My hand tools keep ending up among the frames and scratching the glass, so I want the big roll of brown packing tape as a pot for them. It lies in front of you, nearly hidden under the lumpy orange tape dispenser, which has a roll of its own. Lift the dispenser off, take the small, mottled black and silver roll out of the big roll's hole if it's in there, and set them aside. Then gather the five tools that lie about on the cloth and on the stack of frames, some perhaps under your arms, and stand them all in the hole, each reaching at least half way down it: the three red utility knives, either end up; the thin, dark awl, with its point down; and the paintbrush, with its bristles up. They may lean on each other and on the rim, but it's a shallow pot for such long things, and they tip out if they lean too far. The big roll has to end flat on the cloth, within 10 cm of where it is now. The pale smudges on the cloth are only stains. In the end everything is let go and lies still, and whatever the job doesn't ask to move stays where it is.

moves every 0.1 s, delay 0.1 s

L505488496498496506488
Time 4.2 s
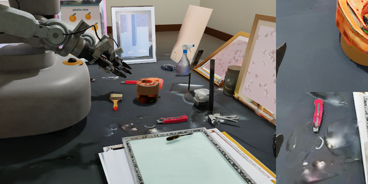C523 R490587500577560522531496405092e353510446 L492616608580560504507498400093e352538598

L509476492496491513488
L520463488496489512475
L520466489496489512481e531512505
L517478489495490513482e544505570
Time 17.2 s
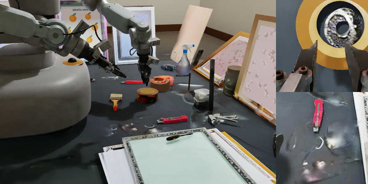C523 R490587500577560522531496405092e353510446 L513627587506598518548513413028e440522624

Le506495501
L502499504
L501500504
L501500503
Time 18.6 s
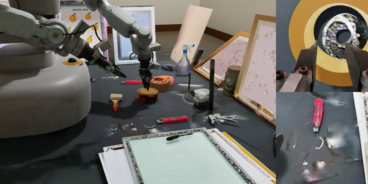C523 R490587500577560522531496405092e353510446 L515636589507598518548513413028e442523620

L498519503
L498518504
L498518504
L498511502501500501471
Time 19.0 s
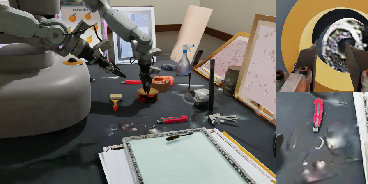C523 R490587500577560522531496405092e353510446 L515643591507598518548513413028e443524616

L497505500501500501471
L498501498500500501480
L498501498500500501481
L498501498500500501481
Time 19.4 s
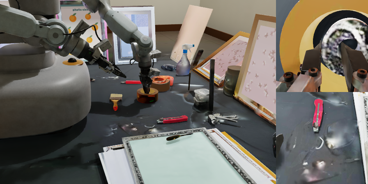C523 R490587500577560522531496405092e353510446 L515644591506598519548514413020e443524615

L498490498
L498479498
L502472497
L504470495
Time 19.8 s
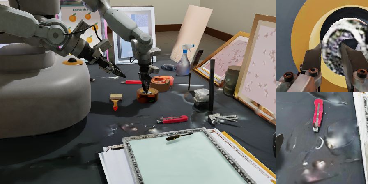C523 R490587500577560522531496405092e353510446 L514638592505598520548515414019e443523618

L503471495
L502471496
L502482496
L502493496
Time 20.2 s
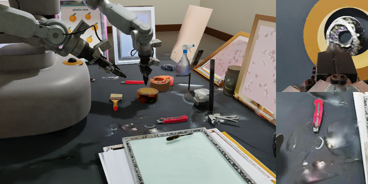C523 R490587500577560522531496405092e353510446 L514629591505598519548515414000e442521623

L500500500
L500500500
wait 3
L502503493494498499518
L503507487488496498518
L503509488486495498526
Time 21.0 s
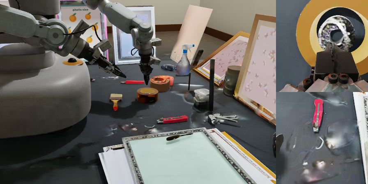C523 R490587500577560522531496405092e353510446 L516629588507599511551506414012e441521625

L503509487485495498516
L503515491490496499510
L502521497495497500500
L500515497
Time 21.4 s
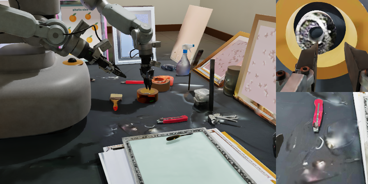C523 R490587500577560522531496405092e353510446 L517635584509600496555491417028e438522626

L499513501
L501515501
L499513500
L498511502
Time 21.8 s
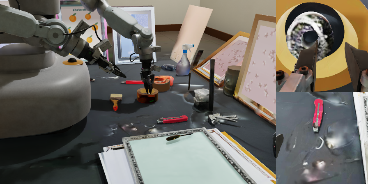C523 R490587500577560522531496405092e353510446 L517640584509600495556491417028e440523623

L500510501e506497496
L499510500e506497496
L501505502
L501505502
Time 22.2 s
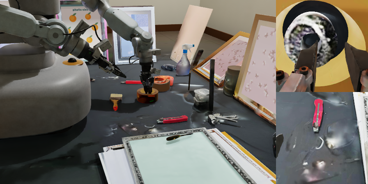C523 R490587500577560522531496405092e353510446 L517643584508600495556492417028e441523621

L502506500
L501507500
L500507501
L500505500
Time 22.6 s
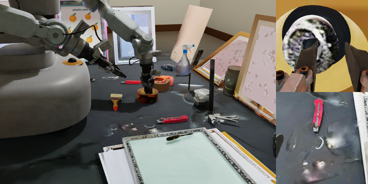C523 R490587500577560522531496405092e353510446 L518645584509600495556491417028e442523619

L500503500
hold
hold
hold
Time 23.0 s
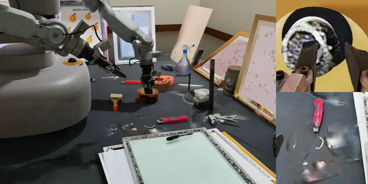C523 R490587500577560522531496405092e353510446 L518646585508600495556492418028e442524618

L499500499500501500472
L499500500500500500472
L500500500500500500480
L500500500500500500480
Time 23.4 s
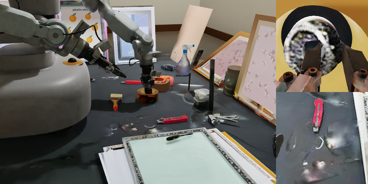C523 R490587500577560522531496405092e353510446 L518646584508600495555492417020e442523618

L500500500500500500480
L501491499
L502482498
L505472498
L505466497
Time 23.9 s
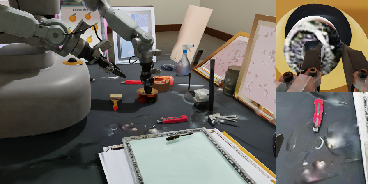C523 R490587500577560522531496405092e353510446 L517641585507600496556493417020e441522622

L504463497
L504463495
L504477495
L504490497
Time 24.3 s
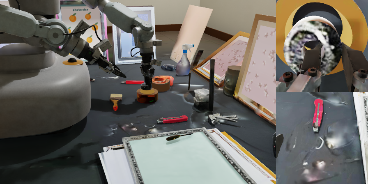C523 R490587500577560522531496405092e353510446 L518629584508600496556492417020e440520628

hold
hold
hold
hold
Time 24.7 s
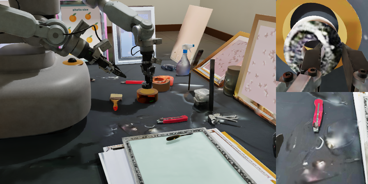C523 R490587500577560522531496405092e353510446 L518628584508600495555492417020e438519631

L494482512
L486464524
L484468530
L484479523
L482488522
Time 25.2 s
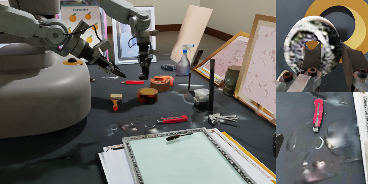C523 R490587500577560522531496405092e353510446 L512617595509600496556492417020e432515641

L483505522
L485519519
L482527520
L484531522
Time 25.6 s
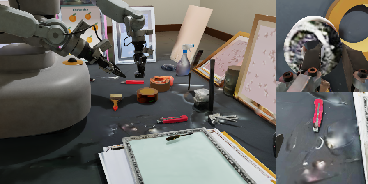C523 R490587500577560522531496405092e353510446 L506622603509599495555491417020e427514647

L486533520
L487533516
L490522510
L493519506
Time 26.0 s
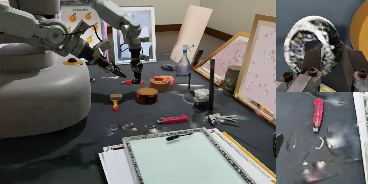C523 R490587500577560522531496405092e353510446 L502633610509600496556492417020e424516646

L497520504
L494521505
L494517505
L496514503
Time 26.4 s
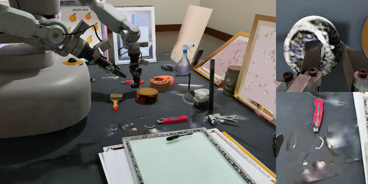C523 R490587500577560522531496405092e353510446 L501639612509599495556491417020e424517645

L496511502
L497509501e505498499
L498509501e506498498
L500508500
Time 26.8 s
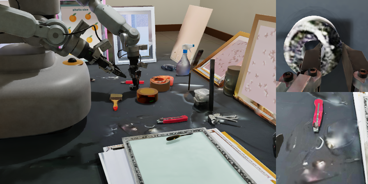C523 R490587500577560522531496405092e353510446 L500642612508600495556491417020e425518644

L500508501
L499508501
L498506500
L498504500
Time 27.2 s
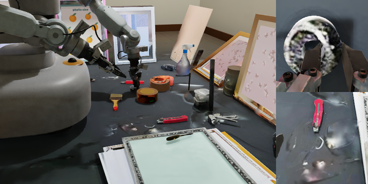C523 R490587500577560522531496405092e353510446 L501645612509600495556491417020e426518642

L499502499
L499501500
L498501499
L498501499
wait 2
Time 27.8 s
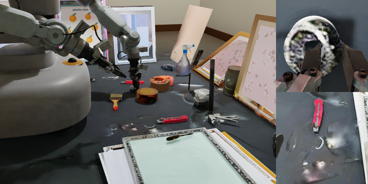C523 R490587500577560522531496405092e353510446 L500645612508600495556492417020e426519642

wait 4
L500500500500500500514
L500500501500500500509
L500500501500500500508
L500500500
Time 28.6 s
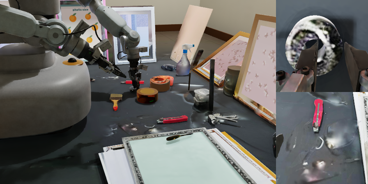C523 R490587500577560522531496405092e353510446 L500645612508600495555491417028e426518642

hold
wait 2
L498483502499497500500
L496465504498494499500
L499468507496489498500
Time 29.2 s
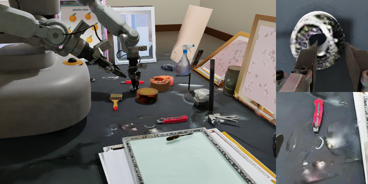C523 R490587500577560522531496405092e353510446 L499639614508600495559491420029e424517645

L498481504494485498500
L495491506494483499500
L495492510494482499500
L497491509494482499506
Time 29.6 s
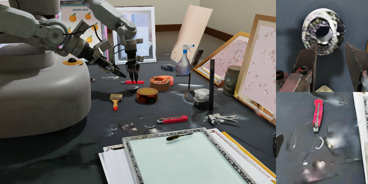C523 R490587500577560522531496405092e353510446 L497634617512599489576484437029e416514652

L496492510494482499506
L496492509494482499507
L496493510494482498505
L497493509494482498506e477503504
